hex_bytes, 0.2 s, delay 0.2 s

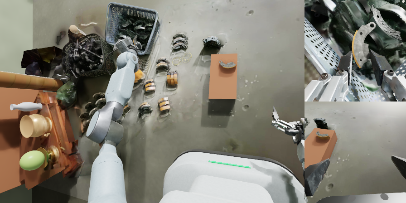R 201 763 -4, -14 59 79, 99 0 17, 101. L -516 915 359, -26 78 57, 91 0 42, 29. Camera 991, -41 91 1, 91 41 0

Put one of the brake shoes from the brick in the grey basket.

8008008008008008000008037FD7FE800800800FFF
